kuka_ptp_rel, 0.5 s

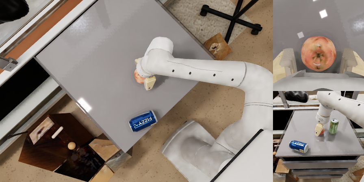R joints 10 16 25 71 -3 82 -32, 569 -36 38, 8 20 -98, 93 -38 0, 117. Camera 479 93 1001, 6 -6 -100, -70 -72 0

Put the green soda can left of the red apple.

PTP_REL {A1 1.05, A2 0.10, A3 -1.66, A4 -4.70, A5 0.49, A6 4.35, A7 -0.58}
GRIP(118.2)
